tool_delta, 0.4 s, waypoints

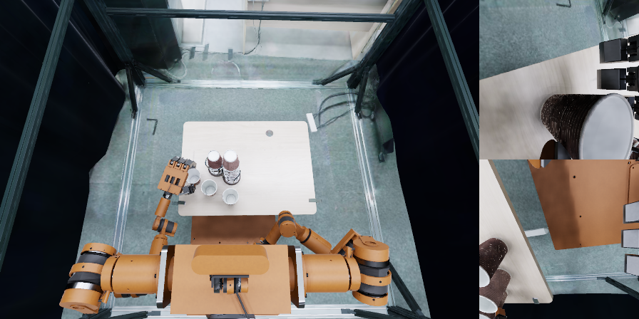R 95 1340 -4, -10 70 71, 98 -7 21, 104, tips -128 -34 145, -210 -152 119, -188 -184 116, -163 -211 102. L -254 1378 342, 13 99 -8, -45 13 88, 68, tips -131 54 134, -168 137 125, -135 158 128, -108 182 117. Camera 1463, 1 95 32, 100 -2 0

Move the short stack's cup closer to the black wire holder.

R500500500500500500499t500500500m500500500r501500500 L508494502499500500531t500494504i474522494m467530490r469531490
